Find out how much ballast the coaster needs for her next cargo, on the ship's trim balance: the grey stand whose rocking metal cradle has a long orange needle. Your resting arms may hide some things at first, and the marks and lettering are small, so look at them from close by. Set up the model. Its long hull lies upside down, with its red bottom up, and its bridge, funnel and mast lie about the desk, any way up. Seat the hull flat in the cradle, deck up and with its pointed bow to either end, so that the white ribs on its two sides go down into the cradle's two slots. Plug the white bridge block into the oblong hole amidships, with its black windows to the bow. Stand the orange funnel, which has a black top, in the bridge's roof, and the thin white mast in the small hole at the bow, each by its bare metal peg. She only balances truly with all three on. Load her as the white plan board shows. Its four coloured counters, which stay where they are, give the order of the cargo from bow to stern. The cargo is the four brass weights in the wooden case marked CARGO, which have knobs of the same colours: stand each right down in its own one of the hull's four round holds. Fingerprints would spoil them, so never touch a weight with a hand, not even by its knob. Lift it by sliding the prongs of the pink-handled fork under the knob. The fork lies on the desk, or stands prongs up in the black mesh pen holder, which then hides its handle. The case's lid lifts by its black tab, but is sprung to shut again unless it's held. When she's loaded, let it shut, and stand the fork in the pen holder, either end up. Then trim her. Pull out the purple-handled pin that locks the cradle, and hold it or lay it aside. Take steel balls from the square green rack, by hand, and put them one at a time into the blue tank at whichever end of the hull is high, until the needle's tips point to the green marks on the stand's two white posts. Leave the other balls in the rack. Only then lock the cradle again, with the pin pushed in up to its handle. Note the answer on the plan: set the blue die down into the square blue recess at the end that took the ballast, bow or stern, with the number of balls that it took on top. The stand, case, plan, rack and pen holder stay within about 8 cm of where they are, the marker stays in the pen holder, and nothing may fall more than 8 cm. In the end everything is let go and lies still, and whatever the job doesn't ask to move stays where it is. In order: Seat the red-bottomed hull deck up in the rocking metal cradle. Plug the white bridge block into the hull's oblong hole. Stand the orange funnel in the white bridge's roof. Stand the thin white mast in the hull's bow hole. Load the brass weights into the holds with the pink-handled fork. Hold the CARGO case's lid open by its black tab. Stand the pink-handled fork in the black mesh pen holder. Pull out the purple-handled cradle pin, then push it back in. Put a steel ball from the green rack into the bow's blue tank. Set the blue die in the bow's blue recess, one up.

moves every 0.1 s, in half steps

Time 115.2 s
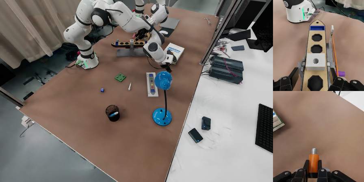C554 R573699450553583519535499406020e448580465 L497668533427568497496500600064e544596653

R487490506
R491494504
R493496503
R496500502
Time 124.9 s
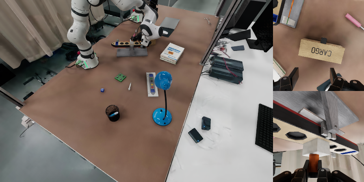C554 R488669534436551558432500426020e437562487 L540644588500600501462499593064e516546702

R498504499
R498504499
R498504499
R498504499
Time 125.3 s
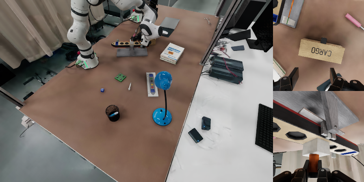C554 R488669534437552558432500426020e436562487 L540644588500600501462499593064e516546702

R498504499
R498504499
R498504499500500500515
R498504499500500500515
R498504499500500500515
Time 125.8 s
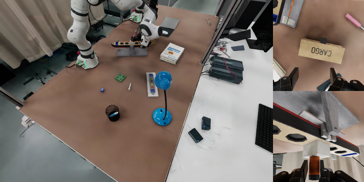C554 R488670534438553558432500427031e436562487 L540644588500600501462499593064e516546702

R497496501501498503508
R499490502
R500488500
R500488500
R500488500
R500488500
R500488500
R500488500
R500488500
R500488500
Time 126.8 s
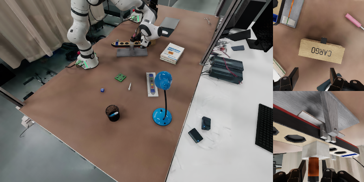C554 R487670534438552558432500427035e436562487 L540644588500600501462499593064e516546702

R500492500
hold
hold
hold
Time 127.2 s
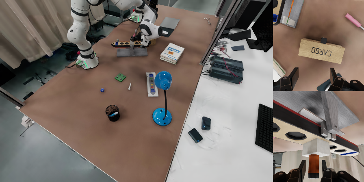C554 R487669534437552558432501426035e436562487 L540644588500600501462499593064e516546702

hold
hold
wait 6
R513490487
R526480476
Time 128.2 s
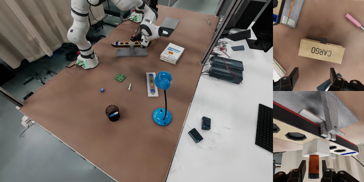C554 R488669533437551558433500426035e437562487 L540644588500600501462499593064e516546702

R542464460
R556456449
R554458441501500498500
R548466440502500497500
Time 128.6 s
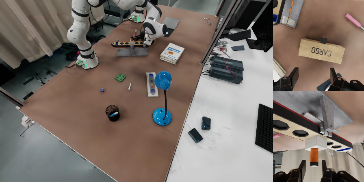C554 R495663526437552558433500426035e438563485 L540644588500600501462499593064e516546702

R535474418508496486500
R527478400513490478500
R517480373523480462500
R512480356529474452500
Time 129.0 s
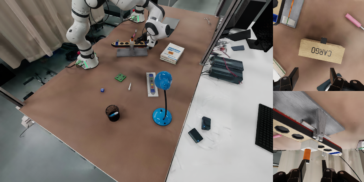C554 R499660511440556557437512423035e438564481 L540644588500600501462499593064e516546702

R504482353531470444500
R495482360531466440500
R488486372531464437500
R485492381530462434500
